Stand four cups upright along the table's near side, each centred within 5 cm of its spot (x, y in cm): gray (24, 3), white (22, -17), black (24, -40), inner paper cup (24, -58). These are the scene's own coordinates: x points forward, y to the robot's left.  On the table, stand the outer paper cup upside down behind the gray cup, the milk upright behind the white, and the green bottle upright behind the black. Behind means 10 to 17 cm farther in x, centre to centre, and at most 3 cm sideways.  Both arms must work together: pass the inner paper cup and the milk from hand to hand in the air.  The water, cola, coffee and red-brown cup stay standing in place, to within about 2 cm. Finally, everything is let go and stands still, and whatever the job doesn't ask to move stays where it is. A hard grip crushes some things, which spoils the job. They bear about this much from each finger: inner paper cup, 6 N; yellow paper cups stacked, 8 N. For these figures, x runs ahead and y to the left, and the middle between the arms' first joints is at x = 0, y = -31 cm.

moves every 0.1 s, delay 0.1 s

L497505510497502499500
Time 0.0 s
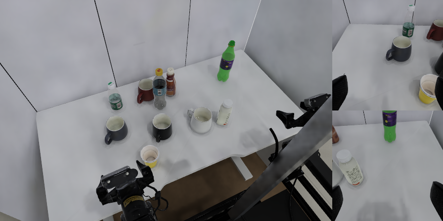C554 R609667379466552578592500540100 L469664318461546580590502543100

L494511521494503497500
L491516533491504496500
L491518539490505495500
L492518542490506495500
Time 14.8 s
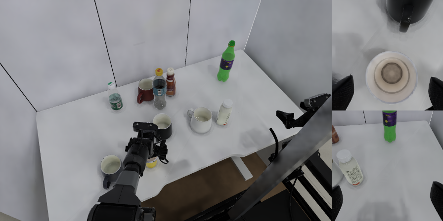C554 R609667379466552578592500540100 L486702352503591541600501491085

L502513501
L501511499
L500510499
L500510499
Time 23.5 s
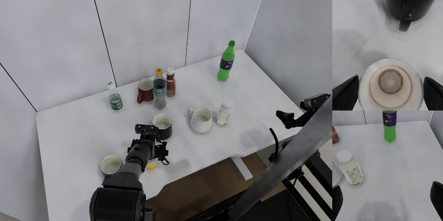C554 R609667379466552578592500540100 L487707353503592540600501492072

L500456500
L501450499
L501448498
L502464498
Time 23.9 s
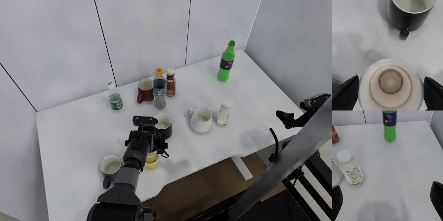C554 R609667379466552578592500540100 L486693354501591541600502493072

L502480497
L503492497
L503495498
L503494499
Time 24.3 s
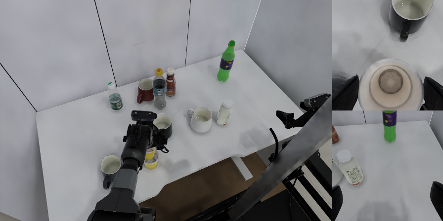C554 R609667379466552578592500540100 L486689354501592540600502493072

L504494499
L503495499
L502497500
hold
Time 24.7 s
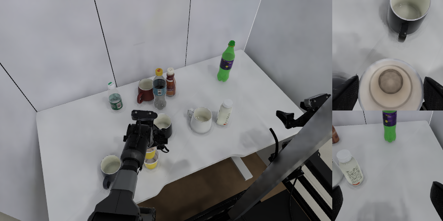C554 R609667379466552578592500540100 L487688354502592540600501492072

hold
hold
hold
R497501500501496499500 L502497500502504501500
R493502500501493498500 L503494500503507502500
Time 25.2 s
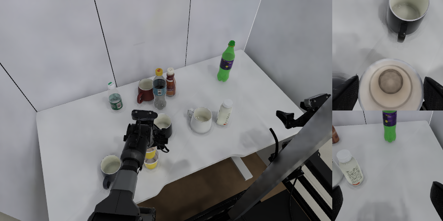C554 R609667378466552578592500540100 L487688354503591541600501491072

R486505501502486497500 L510493500506513503500
R480507501504481496500 L515494500508517504500
R476508501505478495500 L521497500509520504500
R474508501505477494500 L524500500509521504500
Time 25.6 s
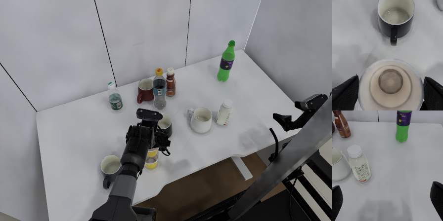C554 R604670378454552572583496556100 L491685353507588546596506474072

R473508501505477494500 L526502500508522504500
R471509500505477494500 L527503501509522504500
R470510499505478493495 L528504501509522504500
R469510499506478493495 L529504501509522504500
